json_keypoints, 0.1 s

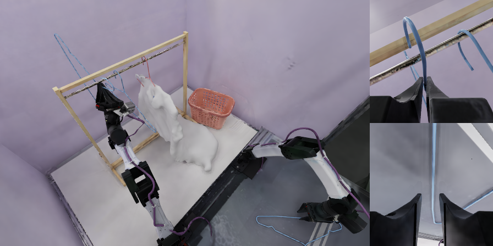R -367 -209 43, 3 0 -100, -65 76 -2, 26. L 528 155 534, 35 -35 87, 12 -91 -41, 6. Camera -105 333 990, 44 -46 -77, -72 -70 0
{"right": {"points": [-370.4, -208.9, 163.3, -351.9, -226.4, 43.8, -382.0, -191.5, 42.9]}, "left": {"points": [486.2, 196.6, 429.7, 529.7, 143.2, 528.9, 526.6, 166.7, 539.5]}}

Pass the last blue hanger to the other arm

{"right": {"points": [-370.4, -207.2, 139.1, -353.9, -224.3, 19.2, -384.1, -189.3, 18.9]}, "left": {"points": [494.7, 194.6, 421.3, 546.8, 142.1, 516.4, 545.3, 160.1, 525.0]}}
